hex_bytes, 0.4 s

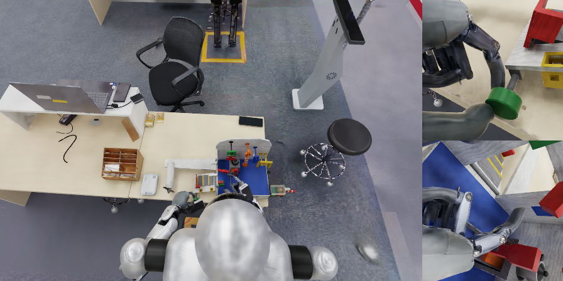R 66 1147 363, -99 1 12, 12 0 99, 71, tips 52 100 119, 45 190 111, 15 109 55, -1 115 59, -24 114 57. L -113 1290 322, 48 87 13, 3 13 -99, 13, tips 39 -123 85, 42 -135 125, 17 -105 64, 1 -110 63, -23 -110 63. Camera 1316, -1 88 47, 100 1 0

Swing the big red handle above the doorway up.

80080080080080080035C8008008008008008008008008008008008008008008008257E975A7F382C808EEA800800800800800800800800800800800800800800800
